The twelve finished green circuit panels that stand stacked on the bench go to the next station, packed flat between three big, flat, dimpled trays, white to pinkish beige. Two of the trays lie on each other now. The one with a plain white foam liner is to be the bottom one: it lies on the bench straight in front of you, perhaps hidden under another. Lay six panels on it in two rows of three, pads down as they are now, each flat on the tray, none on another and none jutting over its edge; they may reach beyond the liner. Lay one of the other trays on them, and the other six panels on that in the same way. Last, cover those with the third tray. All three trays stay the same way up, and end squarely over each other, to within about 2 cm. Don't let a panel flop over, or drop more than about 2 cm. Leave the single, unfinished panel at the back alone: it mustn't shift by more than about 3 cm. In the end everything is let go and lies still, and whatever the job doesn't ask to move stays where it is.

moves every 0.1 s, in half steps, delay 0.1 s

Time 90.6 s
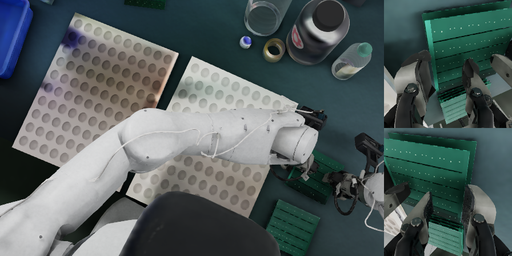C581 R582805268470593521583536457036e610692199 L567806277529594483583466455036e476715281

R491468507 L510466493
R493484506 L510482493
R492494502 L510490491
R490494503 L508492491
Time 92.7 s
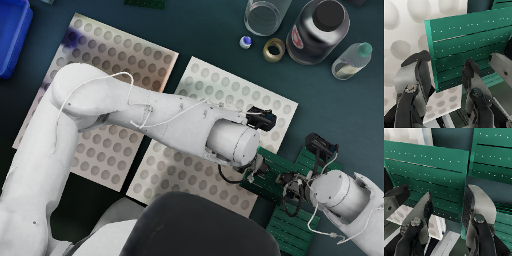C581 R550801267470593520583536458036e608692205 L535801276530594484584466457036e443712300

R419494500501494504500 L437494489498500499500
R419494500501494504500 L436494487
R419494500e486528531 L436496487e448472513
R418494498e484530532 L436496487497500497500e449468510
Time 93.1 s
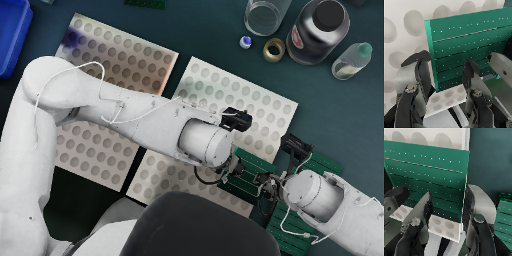C581 R534801267470593519584536459036e605696213 L519801275530594483584466458036e429710303

R419494500 L437492491
R419492500 L437492491
R421494500501496502500 L437494491499500498500
R419494500501494504500 L437494491
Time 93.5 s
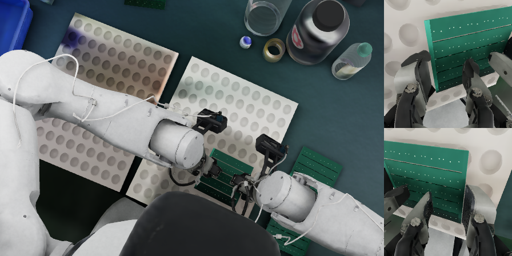C581 R520801266470593519584536459036e601701220 L504801274530594484584466458036e418705303

R420494502503496503500 L437494489e447472496
R421494502 L439494490499498496500e448468494
R419492500e458510551 L437494491
R419492500501496504500e453504555 L437494491
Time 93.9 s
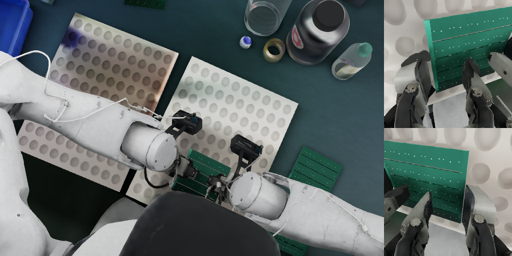C581 R506801265469593519584536460037e594707229 L490801274530594485585466459037e406701301

R424494503502494501500 L440492492
R426496504 L442492494
R426498502 L441496492
R451496504e464490535 L469496492498498499500
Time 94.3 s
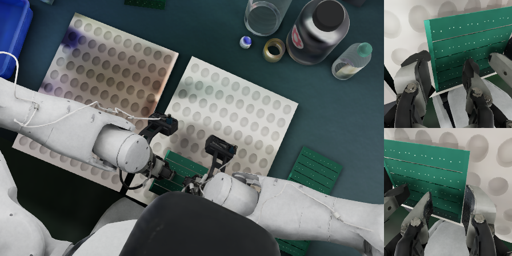C581 R494801265469593519585536462037e587709237 L478801273530594485585466459037e396697298

R466502504e469480532 L481500493
R469506507 L484504496
R474508505 L490506494
R487506504 L502506493
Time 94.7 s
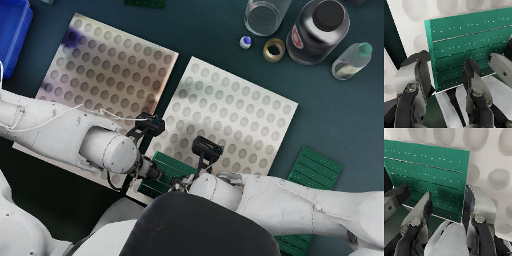C581 R487803265469593519585536462037e581708242 L471803273530594485586467461037e390696295

R497502503e494482510 L504502499
R502500499e498476509 L498500501
R508498498 L494498502
R512498497 L489498505
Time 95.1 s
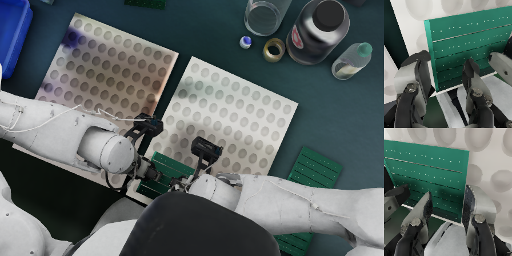C581 R487804265468593519585537463036e580707243 L471804273531594484585465460036e389695295

R513492496 L490490507
R510484499 L493482506
R508474500 L497474505
R507468502e507466502 L497468503
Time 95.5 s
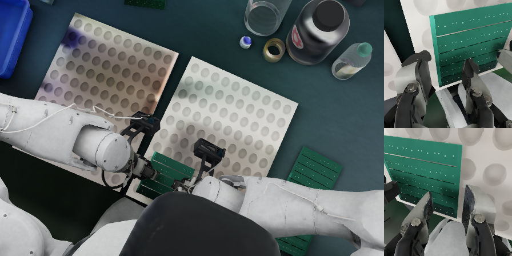C581 R489801263468593519585537463036e581704242 L469801273531594483585465460036e387694293

R504478505e503472503 L499480502
R504492505 L499492504
hold
hold
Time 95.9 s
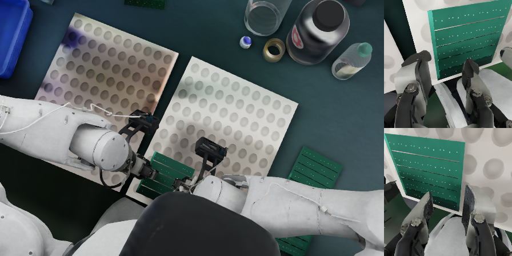C581 R489798264468593519585537462036e582701242 L469798273531594484585465460036e386692293

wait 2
R515500502 L515500502
R530500502 L530502502
R553502504 L553502504
R568502504 L567504502
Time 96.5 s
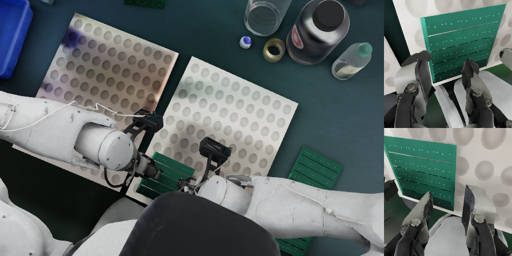C581 R493798264467593519585537463036e584699241 L473798274531594484585465461036e389693295

R576504503500504500500 L576502503501504498500
R576502505 L574502504
R576502503 L572504504
R576502505 L574504504
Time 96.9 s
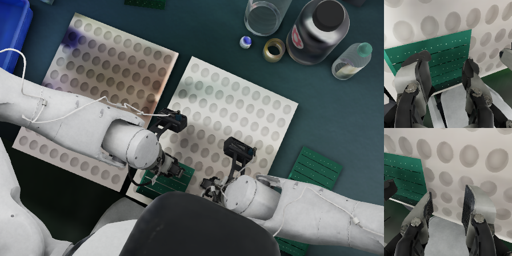C581 R509799264467592519585538462036e594694232 L489799275531594484584465460036e403698301

R576502503500504500500 L574504504
R576502503 L576502503500502500500
R576502505 L575502501
R577504507 L575502501
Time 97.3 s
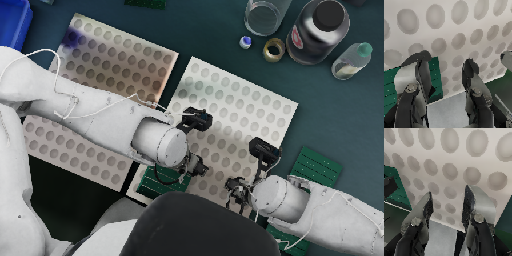C581 R521799264467592519584538462036e599690224 L501799275531594483584465459036e415701304

R577504509499504498500 L573504502
R577502507 L573504502500502500500
R577502507501506498500e524494452 L573502502e575498500
R579504507e522498452 L573502502e576496497
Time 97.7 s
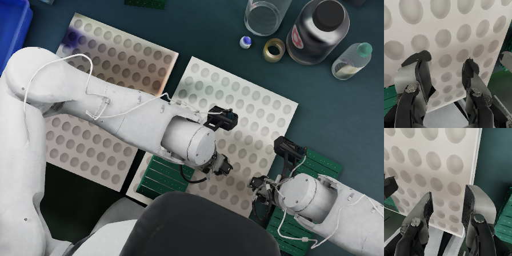C581 R538800265468593519584537461036e604686216 L518800275531594482584465459036e431704304

R576504505 L575502508
R579502507 L574502506500502500500
R578502505 L576500503
R578502505500504500500 L576502503
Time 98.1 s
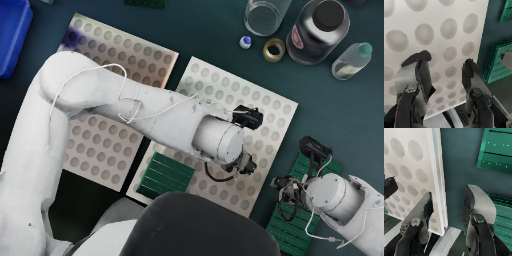C581 R550800265468593519584538460036e606685209 L531801277530594483584465457036e443704303

R578502505 L575502501
R579504507501504498500 L575502500499502498500
R579506507 L575504501
R574506504500504500500 L570506503
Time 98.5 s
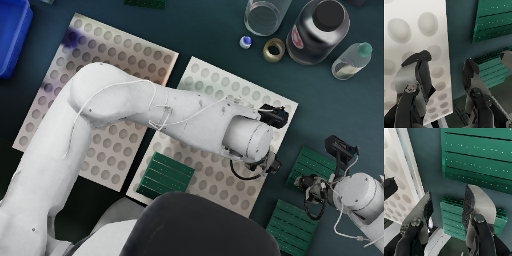C581 R567801266468593520583538459036e608684204 L547801277531593482583465456036e457705298

R549504503e505508482 L544504502
R540506503e504510486 L535508500e539500476
R538508502 L537512500
R542510501 L537508500
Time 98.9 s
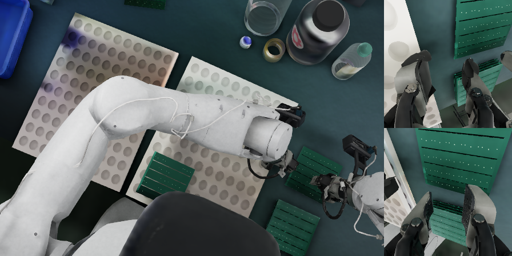C581 R576802267468592520583538458036e609685202 L556803278531593482583464456036e466706293

R533510499499504498500 L530506502
R527510499 L523508500
R522508498 L520508498
R518508499 L516508498
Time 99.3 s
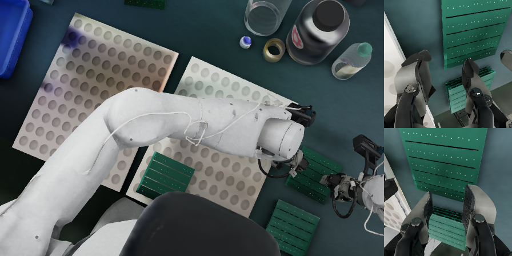C581 R581803267469593521582537457036e609686201 L561804278531593482583464457036e471707289

R516508498 L513506496
R516506498 L513506496500502500500
R516506498 L513506496
R516506499 L512506499
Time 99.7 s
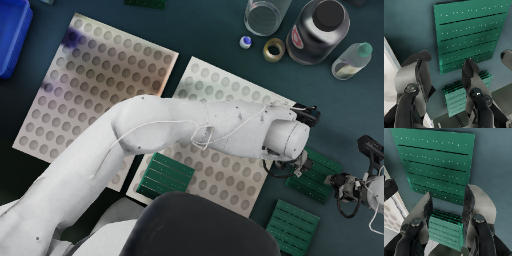C581 R584804267469593521582538457036e609687202 L564805278531593482582464456036e474708286

R510506499 L508504498
R504504499 L503502497e500514494
L501502496e497514497
L503500495
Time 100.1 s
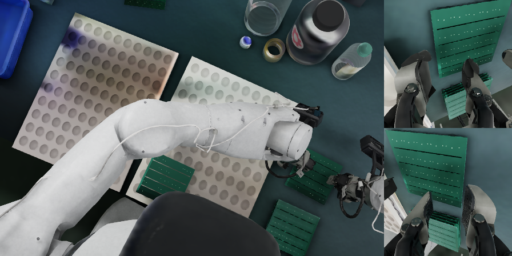C581 R585805267469593521582537457036e609687202 L565805278531594482582465455036e474709285

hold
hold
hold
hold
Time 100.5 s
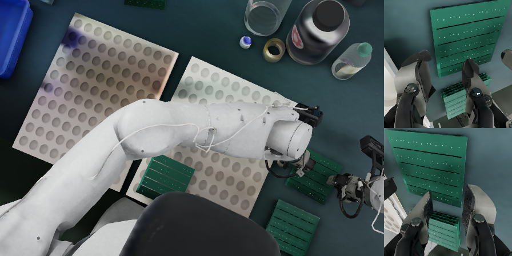C581 R585805267469593521582537457036e609687202 L565805278531593482582465456036e474710284

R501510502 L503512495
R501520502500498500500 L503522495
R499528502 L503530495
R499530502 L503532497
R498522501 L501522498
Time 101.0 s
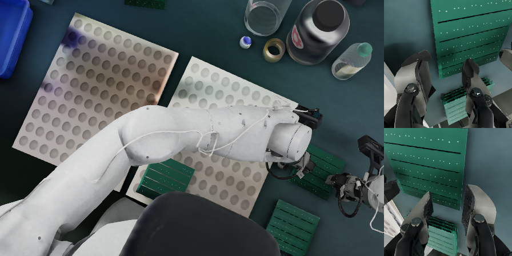C581 R585810267469593521583537458036e608689205 L566810278531593482582464456036e476713282

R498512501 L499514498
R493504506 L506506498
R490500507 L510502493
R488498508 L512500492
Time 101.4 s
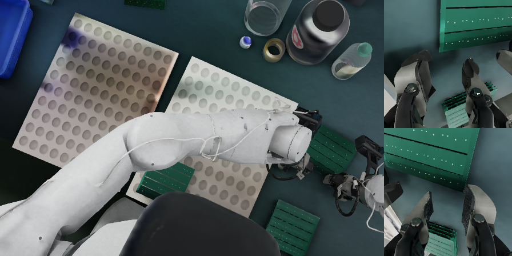C581 R584812268469593520583537457036e608691206 L567812277531593482582464456036e477715279

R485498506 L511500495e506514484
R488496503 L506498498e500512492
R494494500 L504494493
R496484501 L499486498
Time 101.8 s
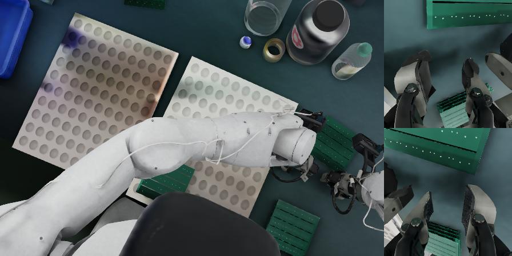C581 R582811269469593520583537458036e608690207 L568811276531593482582464456036e478716278

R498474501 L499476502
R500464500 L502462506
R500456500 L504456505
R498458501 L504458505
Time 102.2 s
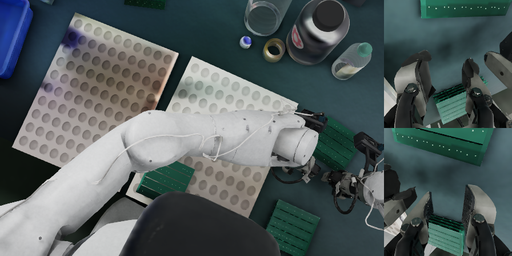C581 R582806269469593520583537457036e608688205 L568806275530594482582465456036e477714280

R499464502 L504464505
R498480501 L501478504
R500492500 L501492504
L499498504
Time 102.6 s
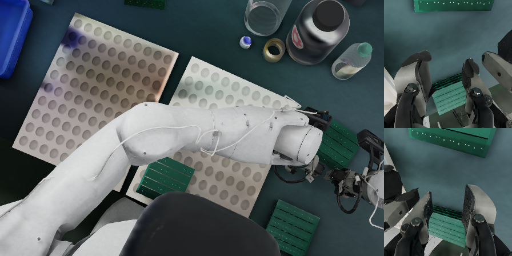C581 R582800269469593520583537458036e609685202 L568801275531593482582464456036e476710283

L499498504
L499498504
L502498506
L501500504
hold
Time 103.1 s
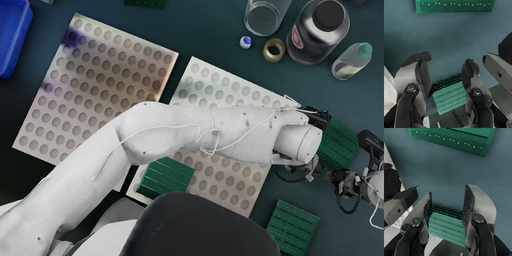C581 R582800269469593520583537458036e609685202 L568801276531594482583465456036e476710283

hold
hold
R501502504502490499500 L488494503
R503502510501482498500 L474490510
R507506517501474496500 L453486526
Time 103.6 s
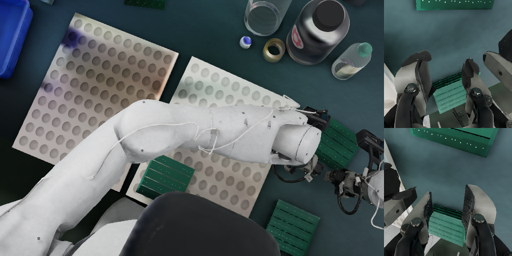C581 R582800269468593520584537462036e608685203 L567800276531593482582464456036e474710285

R507506525500466494500 L442484529
R508506527502462493500 L435486529
R508506529502462493500 L432488525
R509508524500464494515 L432494524
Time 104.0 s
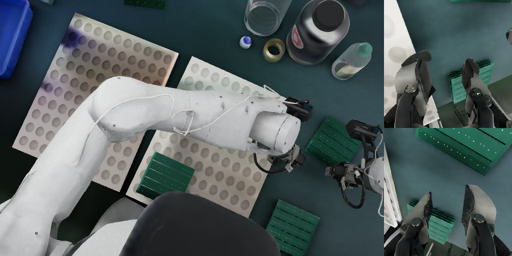C581 R583801273467594512593534485036e605685212 L555797281531593482582464456036e463707294

R508506527502462493515 L432496524
R508506527502462493522 L429500522
R506506527500462494515 L427502523
R506508527500464494521 L429502522
